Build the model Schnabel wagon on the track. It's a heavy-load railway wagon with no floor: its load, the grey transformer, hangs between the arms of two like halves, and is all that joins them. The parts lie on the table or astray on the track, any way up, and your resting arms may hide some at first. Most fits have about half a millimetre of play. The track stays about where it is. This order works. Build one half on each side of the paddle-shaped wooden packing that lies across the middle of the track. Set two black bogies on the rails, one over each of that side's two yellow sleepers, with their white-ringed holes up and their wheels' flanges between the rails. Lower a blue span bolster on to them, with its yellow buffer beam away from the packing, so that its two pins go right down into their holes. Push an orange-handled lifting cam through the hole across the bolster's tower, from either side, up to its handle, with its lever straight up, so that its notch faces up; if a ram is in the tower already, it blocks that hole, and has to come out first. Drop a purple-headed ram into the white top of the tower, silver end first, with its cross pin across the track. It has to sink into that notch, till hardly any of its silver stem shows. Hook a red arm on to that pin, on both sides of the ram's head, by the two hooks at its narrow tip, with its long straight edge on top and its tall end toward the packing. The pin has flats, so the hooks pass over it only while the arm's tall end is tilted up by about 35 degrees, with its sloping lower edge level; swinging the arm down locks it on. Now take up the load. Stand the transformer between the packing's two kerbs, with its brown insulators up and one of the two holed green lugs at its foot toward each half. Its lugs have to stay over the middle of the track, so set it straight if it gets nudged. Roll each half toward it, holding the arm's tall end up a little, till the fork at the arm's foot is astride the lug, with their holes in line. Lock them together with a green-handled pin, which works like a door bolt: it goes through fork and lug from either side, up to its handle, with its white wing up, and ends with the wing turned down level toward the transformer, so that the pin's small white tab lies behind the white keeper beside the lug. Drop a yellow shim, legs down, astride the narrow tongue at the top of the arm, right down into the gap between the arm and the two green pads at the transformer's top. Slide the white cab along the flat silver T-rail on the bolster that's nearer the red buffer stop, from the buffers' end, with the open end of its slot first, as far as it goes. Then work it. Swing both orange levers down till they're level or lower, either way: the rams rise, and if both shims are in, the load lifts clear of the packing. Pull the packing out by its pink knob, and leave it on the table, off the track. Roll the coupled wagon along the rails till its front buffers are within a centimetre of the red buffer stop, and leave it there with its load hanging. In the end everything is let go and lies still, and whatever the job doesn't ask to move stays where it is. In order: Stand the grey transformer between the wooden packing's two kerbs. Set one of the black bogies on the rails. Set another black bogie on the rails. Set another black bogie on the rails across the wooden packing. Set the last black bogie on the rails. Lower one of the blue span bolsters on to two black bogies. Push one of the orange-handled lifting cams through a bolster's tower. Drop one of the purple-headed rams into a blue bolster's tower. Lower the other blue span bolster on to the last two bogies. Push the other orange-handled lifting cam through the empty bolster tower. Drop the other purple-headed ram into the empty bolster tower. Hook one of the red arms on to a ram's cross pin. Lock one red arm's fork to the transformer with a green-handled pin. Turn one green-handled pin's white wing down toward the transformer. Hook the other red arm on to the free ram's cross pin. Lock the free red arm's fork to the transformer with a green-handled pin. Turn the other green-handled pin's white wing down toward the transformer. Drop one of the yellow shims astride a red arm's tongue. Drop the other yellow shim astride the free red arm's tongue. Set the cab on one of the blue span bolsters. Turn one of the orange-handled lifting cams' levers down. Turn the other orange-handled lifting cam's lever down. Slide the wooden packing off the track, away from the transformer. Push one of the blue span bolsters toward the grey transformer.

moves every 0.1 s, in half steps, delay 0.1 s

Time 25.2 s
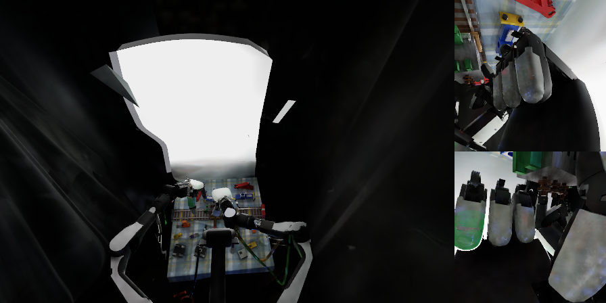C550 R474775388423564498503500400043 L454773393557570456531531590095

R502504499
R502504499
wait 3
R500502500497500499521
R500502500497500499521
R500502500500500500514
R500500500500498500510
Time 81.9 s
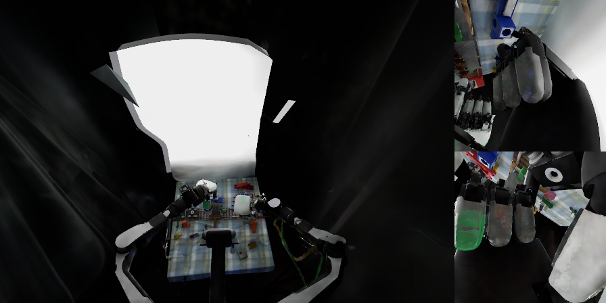C550 R515778382489595470595501469051 L472771393553577466523525594088

R510500520500474500490 L582498517488508486506
R508500521498472501490 L583500514490506489505
R507500519499474503490 L578502513492506493500
R503500514501484502490 L557502507494504496500
R507506519498478501490 L530502503
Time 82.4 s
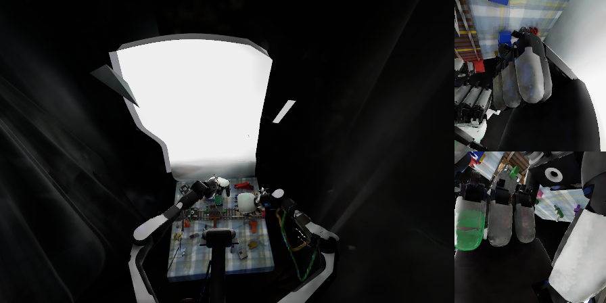C550 R518778385495595468599500487051 L489771396558570457531530590089

R512510525497470499490 L512502501
R509510522497476499490
R497514513498490501490
R490518503
R491518500
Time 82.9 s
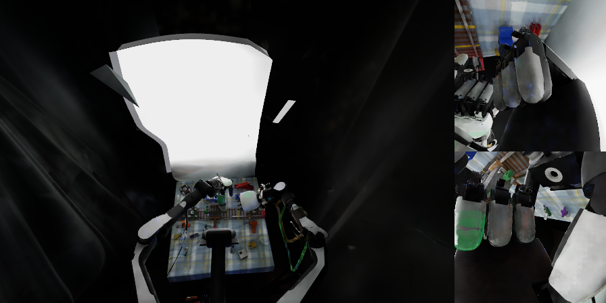C550 R520781389500594466600500502051 L490771396557570457530531590089

R497518499
R498514501
R498516501
R497516499
R497512499
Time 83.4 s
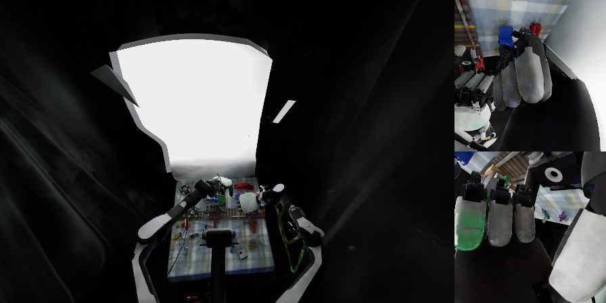C550 R521785389501594466600500502051 L490771396557570457530531590089

R496504500
R496500502
R496498502
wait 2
R496498502
R496500502499498503490
R496504502
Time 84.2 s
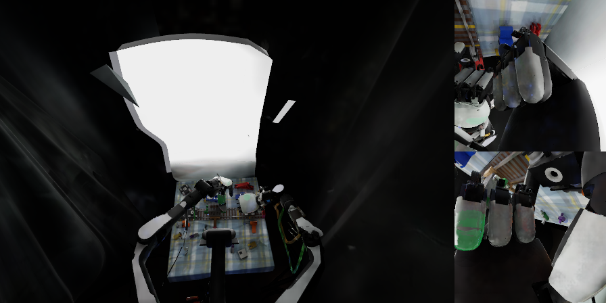C550 R520786389500594466600501503051 L490771396557570457530531590090

R498508501
R500510500
R500510500
R500506500
hold
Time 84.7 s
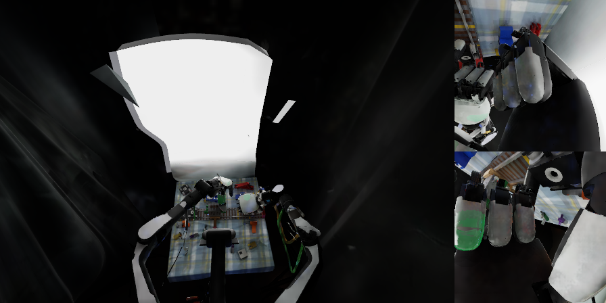C550 R520787389500594466600501503051 L490771396557570457530531590090

hold
hold
hold
R500500500500500500517
R500500500500500500517
R500500500500500500512
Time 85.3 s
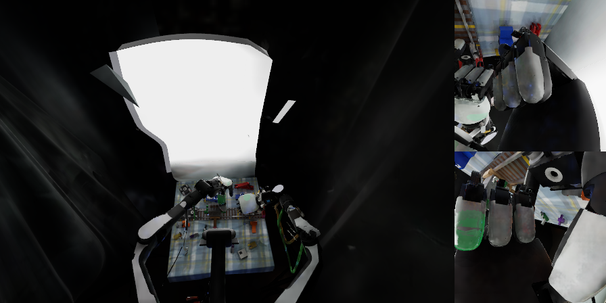C550 R520787389499594465600502503054 L490771396557570457530531590090

R500500500500500500508
R500502500500500500506
R500502500500500500505
R500502500499500498505
R500500500499500498505
R500500500500500500505
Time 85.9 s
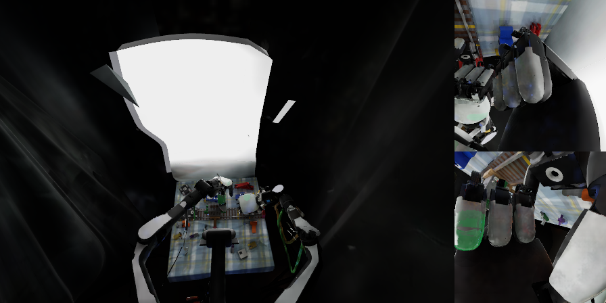C550 R520788389500594465600501503058 L490771396557570457530531590090

hold
hold
hold
hold
R503488501 L484474508513504498500
R504476503 L470450515524506495500
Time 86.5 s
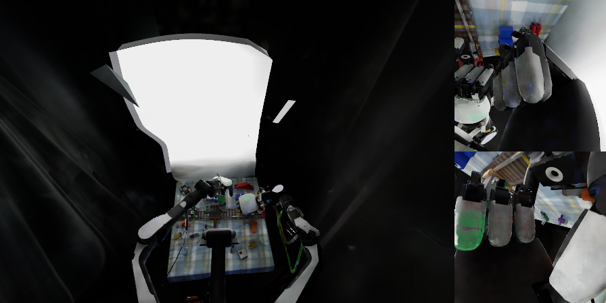C550 R520788389500594465600501503059 L490770396557570457531529590090

R502474504502502499500 L466446517524504495500
R504460503 L453456521528504497500
R504448500 L446464522534508501500
R504460503 L437474522538508504496
R504480504 L434480524538508505500
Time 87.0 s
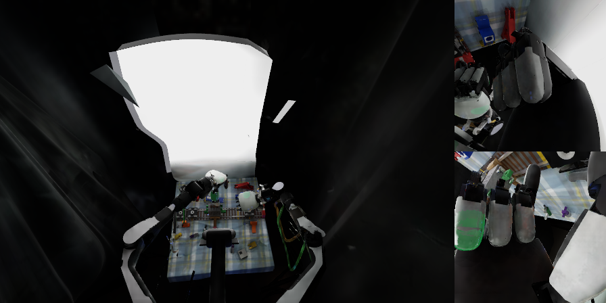C550 R519779389500594466600501502059 L480759402555580475538503592090

R504498500 L431488523538510508500
L431494523534510510500
L432498525533510513500
L431500528534512514500
L429506529530512516500
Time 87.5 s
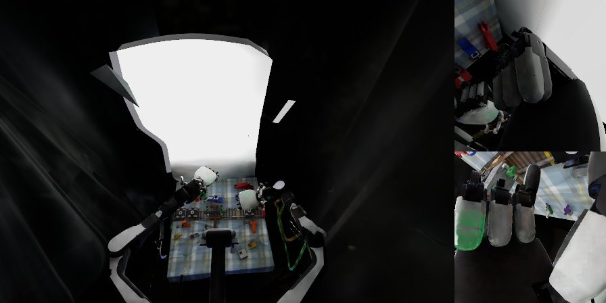C550 R520779389500594466600501502059 L466757409546589496548479585090

L426510530529512519500
L449508519517508512500
L447512520514508515494
L441516525520514521494
L432526529521518528494
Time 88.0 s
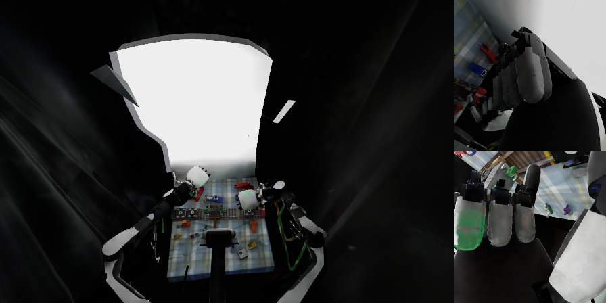C550 R520778389500594466600501502059 L454758415532594510561471574086

L428532531517518530500
L428538531512516530500
L435544530511516530500
L459534521505512520500
L466542517501510520500
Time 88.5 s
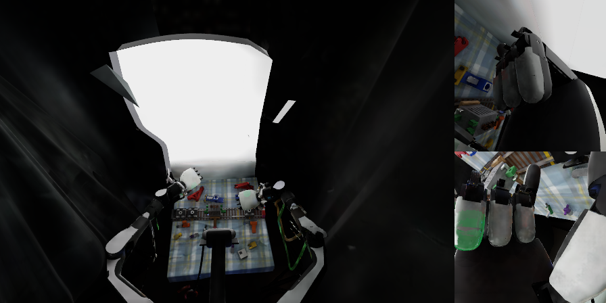C550 R520779389500594466600501502059 L438766421511598518576480562084

L462550519498510523500
L462556519498510523500
L471554514497504517500
L484548508496502513500
L494542505496502509500
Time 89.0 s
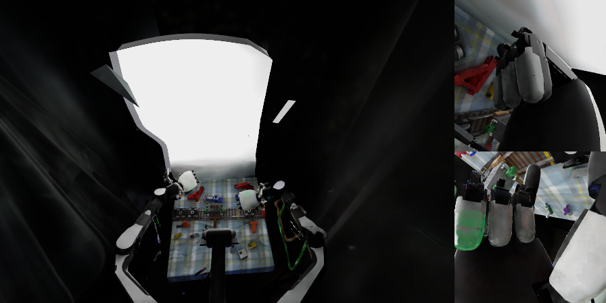C550 R520779389500594466600501502059 L430777425496598517581493558084

L497534504496502506500
L496528502496500506500
L496522502498500505500
L496520502497500504500
L496520500497500504500
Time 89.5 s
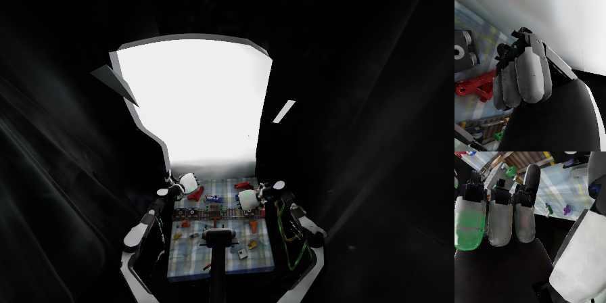C550 R520779389500594466600501502059 L430782426492599515581498558084

L496518500498500505500
L496520500
L499514498
L499508498
L501504497
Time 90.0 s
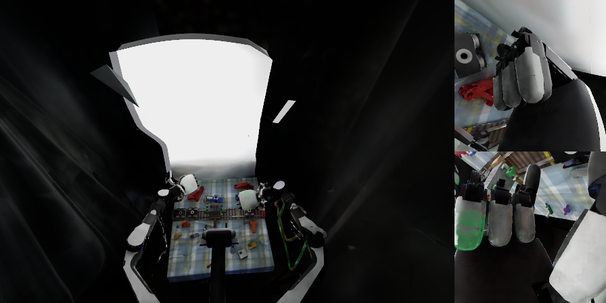C550 R520779389500594466600501502059 L429785426490598514581500558084

L499504498
hold
L499504498
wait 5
L502508499500500500490
L502514499500500500490
L502520499500502500492
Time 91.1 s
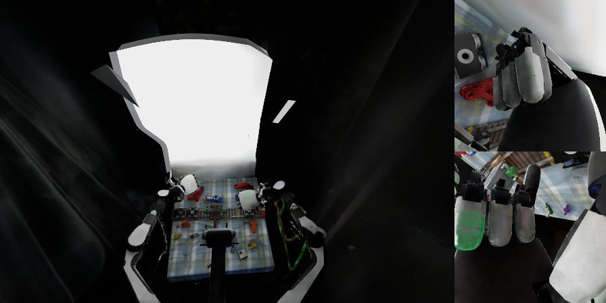C550 R520779389500594466600501502059 L429787426490598514581500558076

L504514498
L502512499
L502512499
L500516500
L500514500
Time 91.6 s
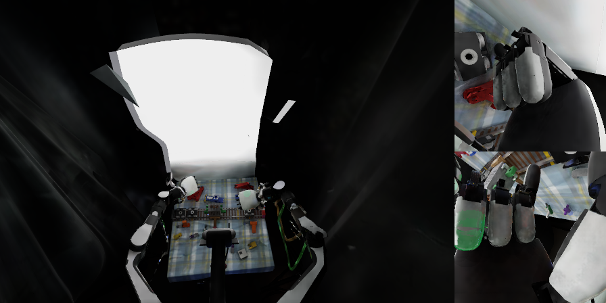C550 R520779389500594466600501502059 L429790426490598514582500557074

L500508500
hold
hold
hold
hold
L500500500500500500468
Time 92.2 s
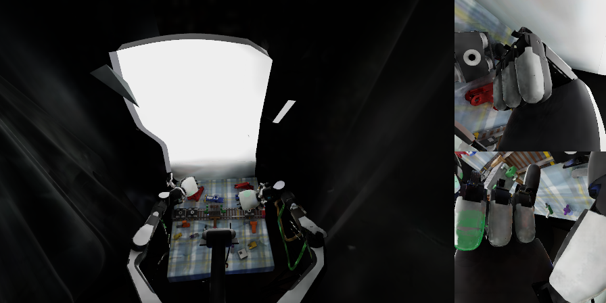C550 R520779389500594466600501502059 L429791426490598514582500557074

L500500500500500500468
L500500500500500500477
L500500500500500500488
L500500500500500500488
L500500500500500500488
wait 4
R521464512506510504512 L502472499
R542430522512520505512 L503442501
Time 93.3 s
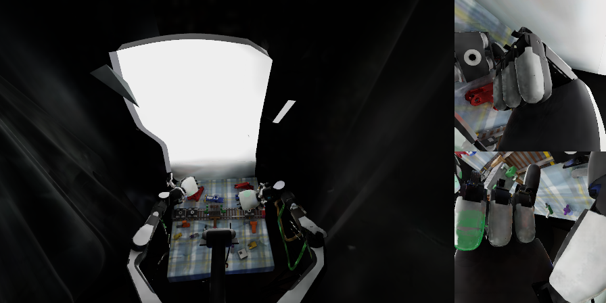C550 R520778389500594466600501501061 L429791426489599513582501557056

R555434529517526507519 L509418500504500496490
R558456527517526507516 L512408501510500488490
R555476520513524504512 L511412495510500488490
R549482518513524504516 L518420487509498487490
R550486520514524506514 L530424483509496487490
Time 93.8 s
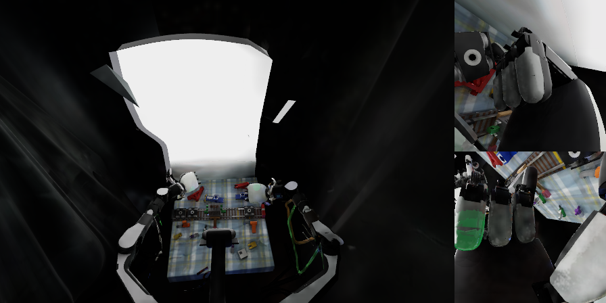C550 R531767396488597480598508482076 L433773424497598517582493557056

R552488519513524504511 L538428479506494486490
R537494511507516501507 L527452487504496491490
R535496512508516503512 L530458485505494493490
R540496518512520505511 L541458479504490491490
R548496521512524505509 L554448473503488487490
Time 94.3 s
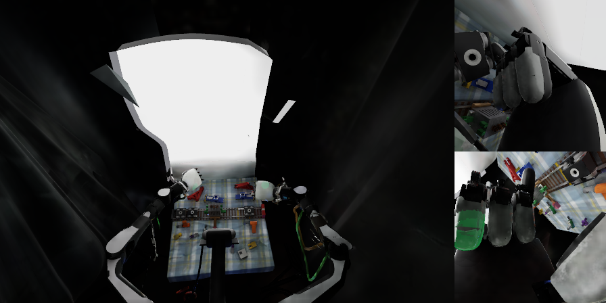C550 R539765400481598493593515468087 L441762420503598521577484562056

R563496527511522504507 L567454469501490488490
R568498529511520504505 L571460467502488490490
R568502533509518504505 L572464466501488493490
R548502521505512502500 L547476479502492495490
R521502510 L551482477499490494490
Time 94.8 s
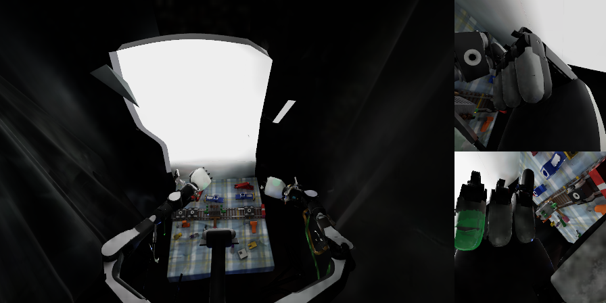C550 R554764407478597505586522454090 L456755413509597521570479569056

L562484471497486495490
R493502499 L573482468497484495490
R496502500 L560486477498494496490
R496502500 L562492476496492497490
R496502500 L564496472495486498490
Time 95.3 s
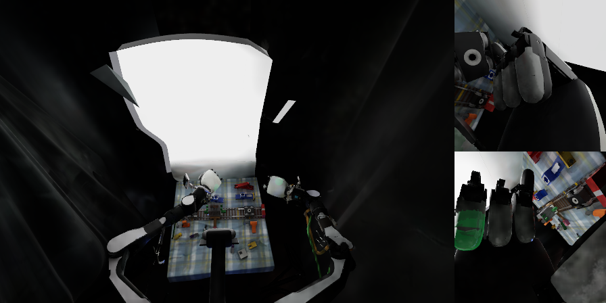C550 R554764407478597505587522455090 L467754407510598518560479577056

L573496468495482498490
L562496476497492499490
L565504474496492500490
L565510474495482503490
L567514473493478504490
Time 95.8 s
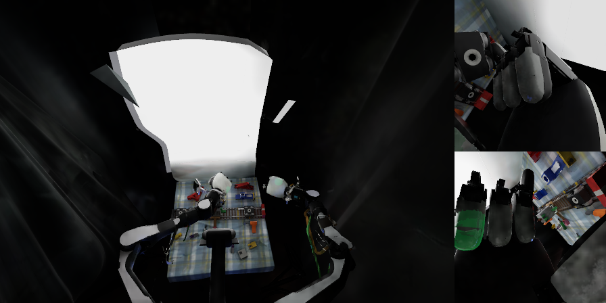C550 R553764407478597505587522455090 L478755401506599515547484587056

L576522469494480505490
L578528468492480506490
L572532471493480508490
L566542471494478510490
L564550472493474513490
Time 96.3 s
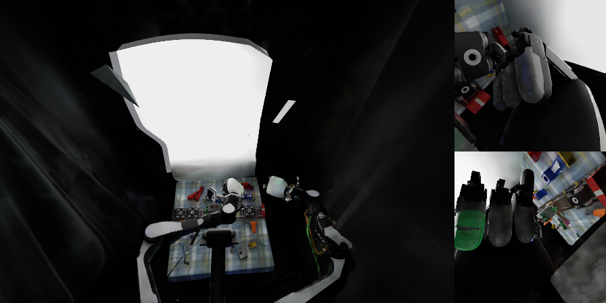C550 R553764407478597505587522455090 L493763395499600508531492595056

L552542479494480510490
L550546479495478512490
L541550484497474513490
L532542488498478510490
L528540488498480510490
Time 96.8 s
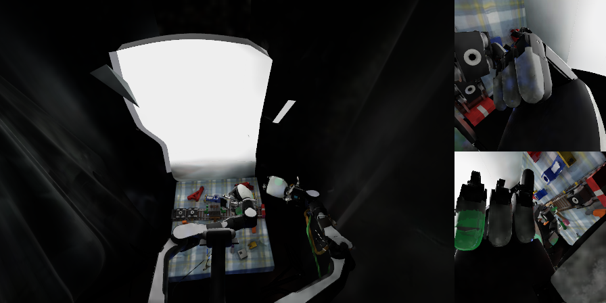C550 R553764407478597505587522455090 L501775391489599502511499599056

L521534492498478510490
L513530496500478509490
L513520496501486506490
L510516497502494504490
L507514501
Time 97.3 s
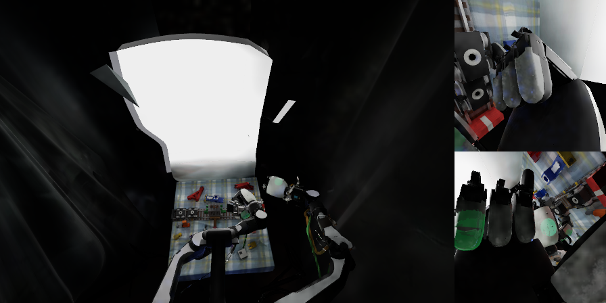C550 R553764407478597505587522455090 L504782389483599499498501600056

L504512503
L502510504
L502510504
L500512504
L502510504
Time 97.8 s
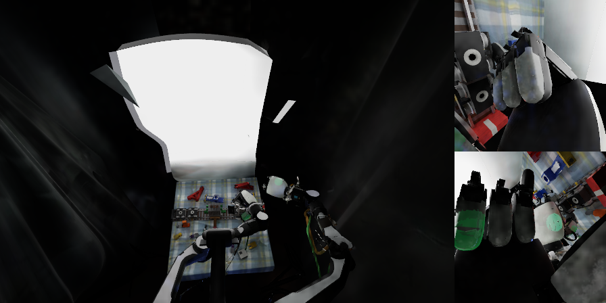C550 R553764407478597505587522455090 L504786389483599499498500600056

L501504502
hold
L502496504
L500494504
L502494504
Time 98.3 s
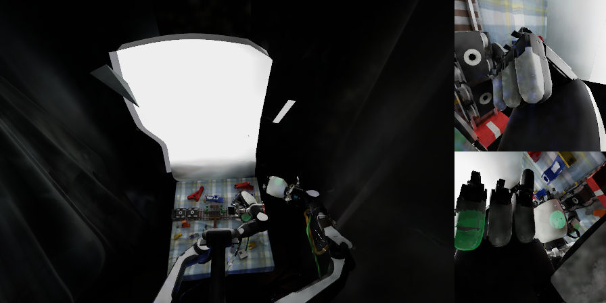C550 R553764407478597505587522455090 L504787389483599499497500600056

L502494504
L499496503
L501496502
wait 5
L498498501498502501490
hold
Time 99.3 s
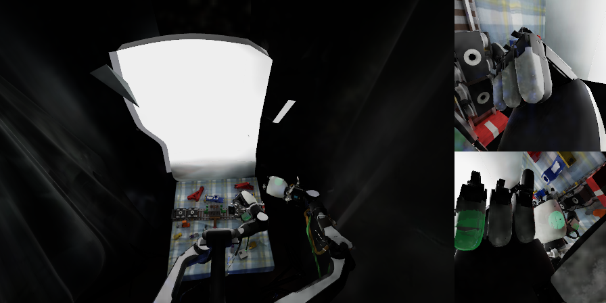C550 R553764407478597505587522455090 L505787390482598500498500600056

L498504501
L498508501
L498512501
L496514497
L500512496
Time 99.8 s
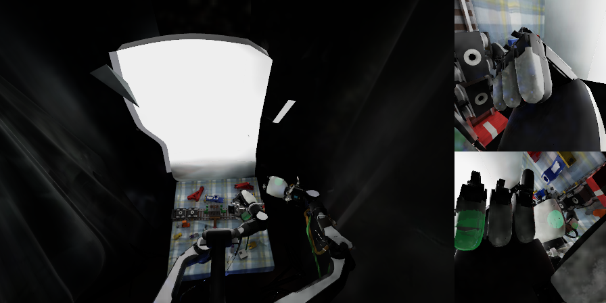C550 R553764407478597505587522455090 L504787390483599500498500600056

L500510496
L501506497
L499504498
L499504498
L499504498
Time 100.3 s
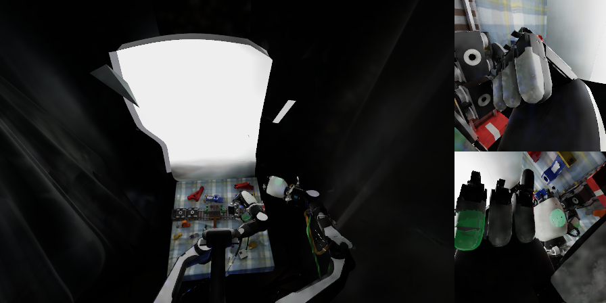C550 R553764407478597505587522455090 L505788390483598499498500600056

L499504498
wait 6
L500500500500500500520
L499500498500500500520
L500500500500500500514
L500500500500500500509
L499500498500500500507
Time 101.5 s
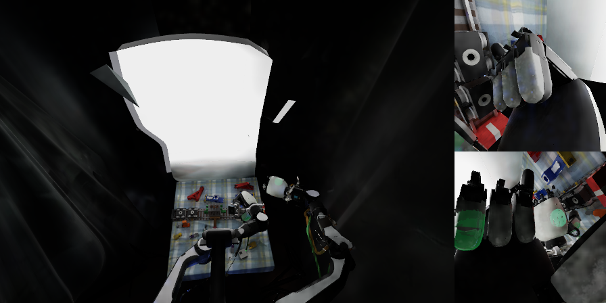C550 R553764407478597505587522455090 L505788390483598500499500600065

L499500498500500500505
L500500500500500500505
hold
hold
L501468497
L501434497
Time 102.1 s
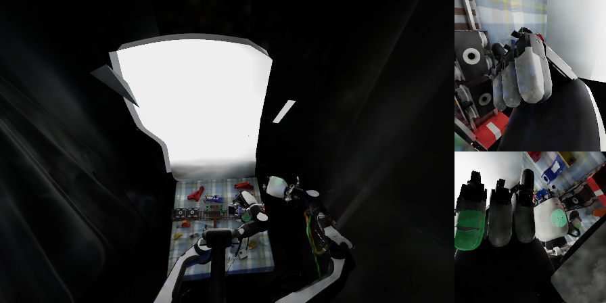C550 R553764407478597505587522455090 L504788389482598499499501600067

L498418505502514490500
L496420513504526482500
L472430516504530478500
L455434518505528473500
L440438523505522469500
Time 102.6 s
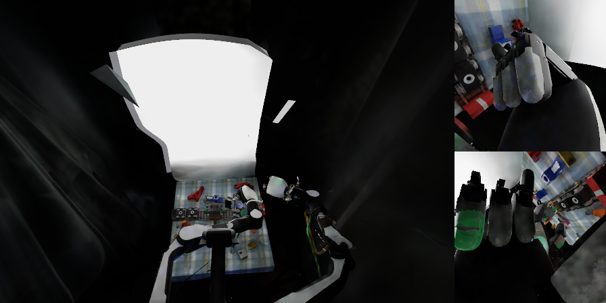C550 R553764407478597505587522455090 L504771390496600503518498598067

L436440528505516466500
L428452531503510465500
L424460531502508463500
L419470534499504462500
L415478536498502461500
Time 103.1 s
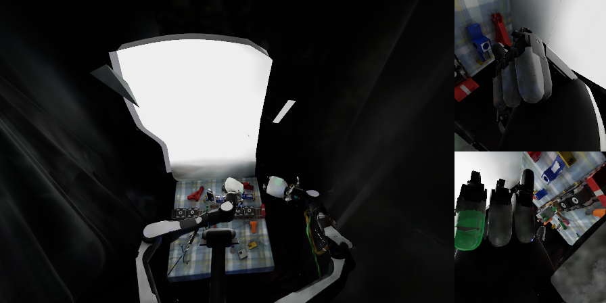C550 R553764407478597505587522455090 L492761396528596504527489596067

L411492540496498464496
L408502539495496467500
L428506529496496478500
L428518529493496481500
L432524529490496476500
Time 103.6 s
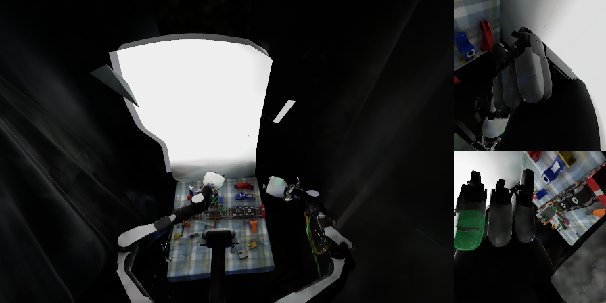C550 R553764407478597505587522455090 L476760403552586500523486596067

L437526527491496478500
L434538529491494487500
L438552529489494487500
L447556524487496488500
L463540516493498495500
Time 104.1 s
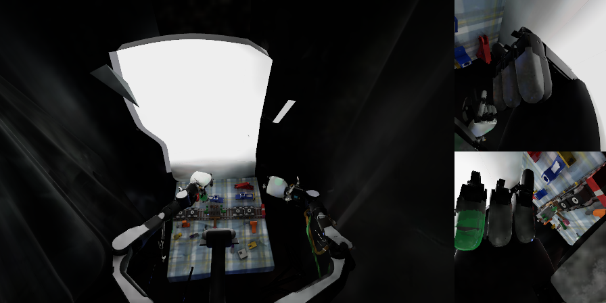C550 R553764407478597505587522455090 L464770409565576493519493598067

L479534512495496498500
L490536507
L495538503495500503500
L494534501496500504500
L496524504
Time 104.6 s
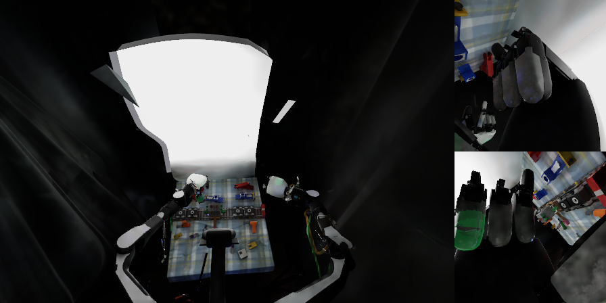C550 R553764407478597505587522455090 L460778411565576492516496599067

L496520504496500502500
L496520502
L501516502
L498516501498500501500
L496518502
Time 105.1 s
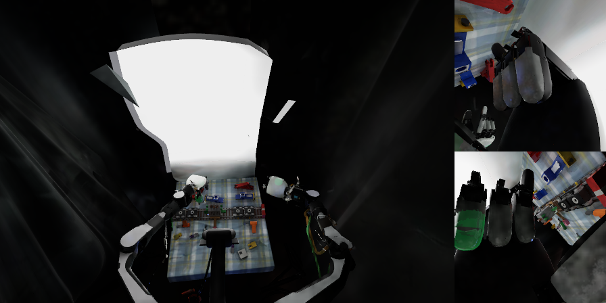C550 R553764407478597505587522455090 L459782411564576491516498599067

L499512503
L500506500
hold
hold
hold
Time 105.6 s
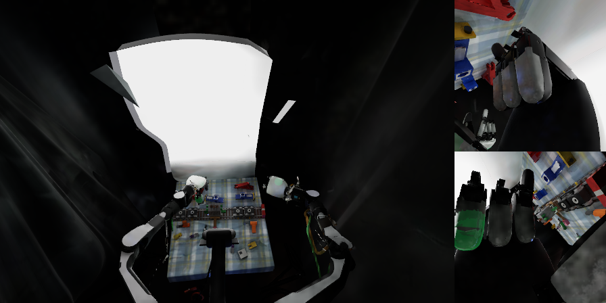C550 R553764407478597505587522455090 L458783412564576491516499599067

L503508501498498501484
L506514499499498503484
L517522498501500502481
L519524497501500502488
L517524494499502503493
L512516496
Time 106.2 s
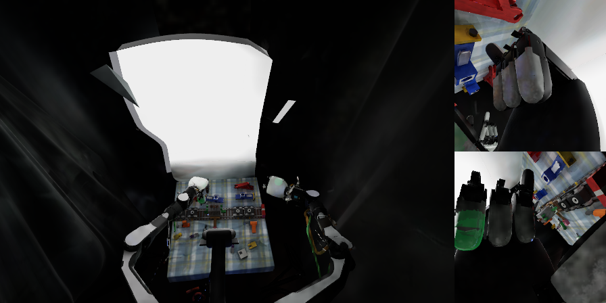C550 R553764407478597505587522455090 L461787411564577491515499599045

L510514497
L509512500
L508514498
L511514499
L510514497
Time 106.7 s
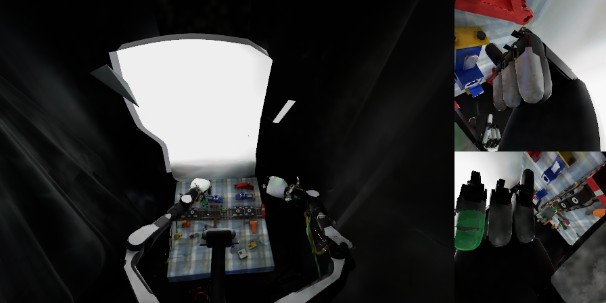C550 R553764407478597505587522455090 L464790411564577491516499599045

L506510499
L502506499
hold
hold
hold
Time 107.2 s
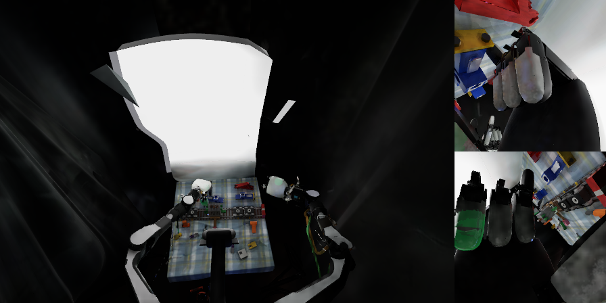C550 R553764407478597505587522455090 L464791411563577490516499599045

hold
L500500500500500500467
L500500500500500500467
L502500499500500500477
L502500499500500500487
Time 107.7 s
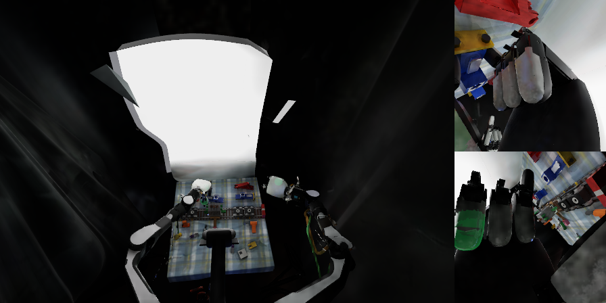C550 R553764407478597505587522455090 L464791411563577490516499599026

L500500500500500500487
L500500500500500500488
hold
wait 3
L502476499
L504452500
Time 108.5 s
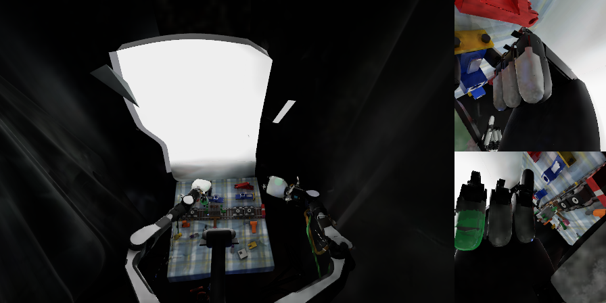C550 R553764407478597505587522455090 L464791410562578490516500599026

L513450518500488496490
L517458538501476493490
L512478532501482497490
L514500524500486500490
L516512523500486500490
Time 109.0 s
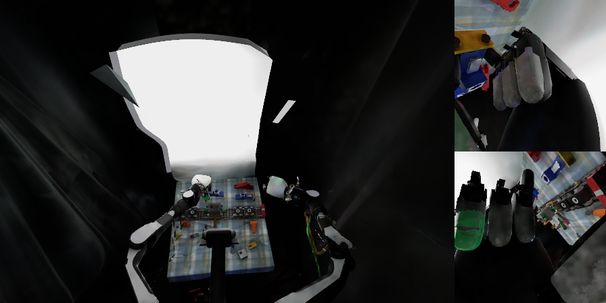C550 R553764407478597505587522455090 L466784415564577497504500600026

L515516521500486500490
L513512513500492500490
L508514507
L504514503
L501516502
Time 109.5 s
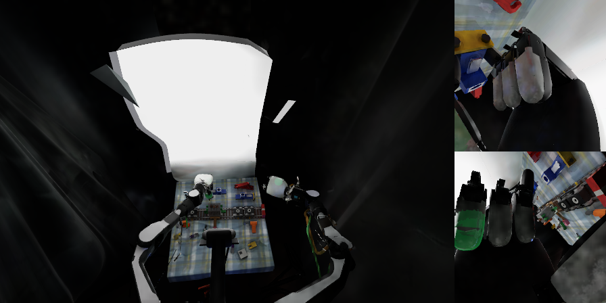C550 R553764407478597505587522455090 L468788418564577502497500600026

L501514502
L503514501
L503512501
L502508499
hold
